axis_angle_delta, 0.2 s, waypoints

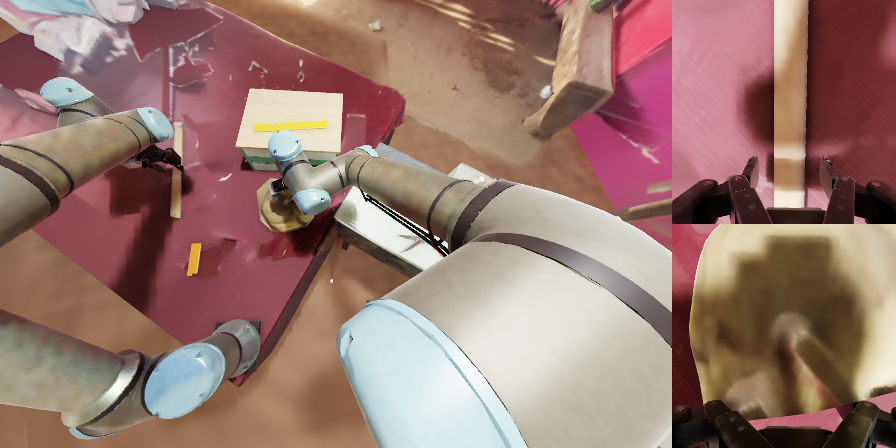R 478 98 13, 1 0 -100, 94 33 1, 87. L 614 608 34, 0 1 -100, -18 98 1, 62. Camera 180 -2 680, 30 -3 -95, -3 -100 2

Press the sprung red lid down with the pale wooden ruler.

right position: 0.0 2.6 0.0; rotation: 0.42 0.12 0.90 0.1
left position: 0.0 0.0 0.0; rotation: -0.07 0.73 -0.68 0.1; gripper: 6.2
